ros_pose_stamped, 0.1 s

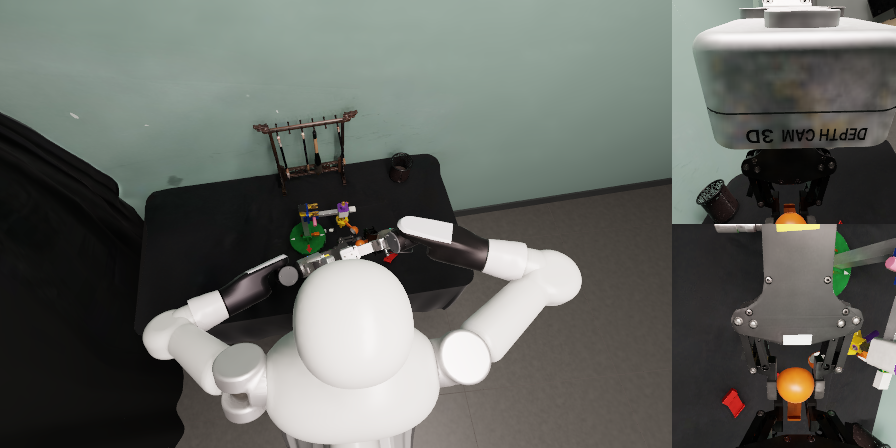R 394 -102 207, 36 30 -88, 86 25 44, 21. L 385 -74 208, 36 -92 -16, -86 -26 -44, 31. Camera -40 21 1267, 43 -2 -90, -10 -99 -2
right_pose: {position: {x: 0.3943, y: -0.1021, z: 0.2074}, orientation: {x: 0.566, y: 0.789, z: 0.233, w: 0.059}}
right_gripper: {position: 0.0212}
left_pose: {position: {x: 0.3851, y: -0.0739, z: 0.2082}, orientation: {x: 0.514, y: -0.563, z: 0.603, w: 0.235}}
left_gripper: {position: 0.0314}

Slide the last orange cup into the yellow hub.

right_pose: {position: {x: 0.3924, y: -0.1050, z: 0.2135}, orientation: {x: 0.566, y: 0.788, z: 0.233, w: 0.060}}
right_gripper: {position: 0.0217}
left_pose: {position: {x: 0.3851, y: -0.0740, z: 0.2082}, orientation: {x: 0.514, y: -0.562, z: 0.603, w: 0.235}}
left_gripper: {position: 0.0000}
